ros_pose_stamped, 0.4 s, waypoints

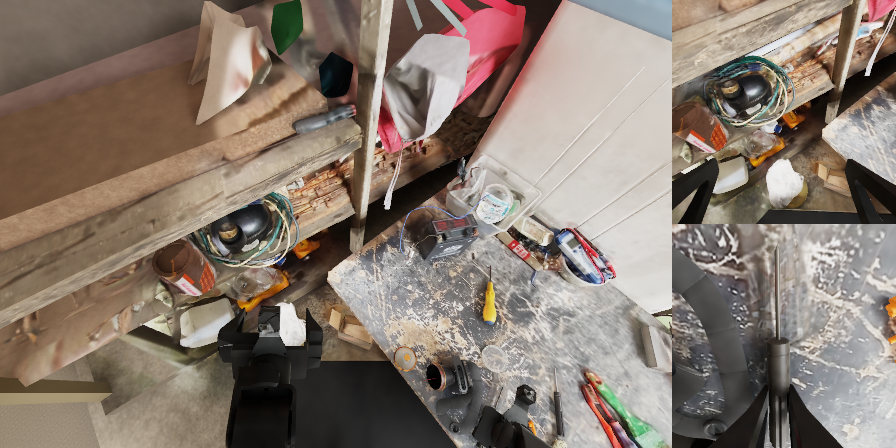R 153 -298 17, 10 -8 -99, -58 -81 1, 14. L 329 126 290, 86 9 -50, 3 -99 -14, 99. Base. Camera 219 24 790, 49 1 -87, 0 -100 -1
right_pose: {position: {x: 0.1531, y: -0.2984, z: 0.0173}, orientation: {x: 0.950, y: -0.305, z: 0.059, w: 0.023}}
right_gripper: {position: 0.0143}
left_pose: {position: {x: 0.3290, y: 0.1259, z: 0.2898}, orientation: {x: -0.866, y: 0.023, z: -0.494, w: 0.067}}
left_gripper: {position: 0.0992}
base: {forward: 0.0000, left: 0.0000, turn_left: 0.000}

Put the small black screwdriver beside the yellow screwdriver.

right_pose: {position: {x: 0.1712, y: -0.3237, z: 0.0512}, orientation: {x: 0.963, y: -0.264, z: 0.056, w: 0.020}}
right_gripper: {position: 0.0000}
left_pose: {position: {x: 0.3295, y: 0.1255, z: 0.2896}, orientation: {x: -0.867, y: 0.026, z: -0.494, w: 0.066}}
left_gripper: {position: 0.0990}
base: {forward: -0.0009, left: 0.0004, turn_left: 0.000}
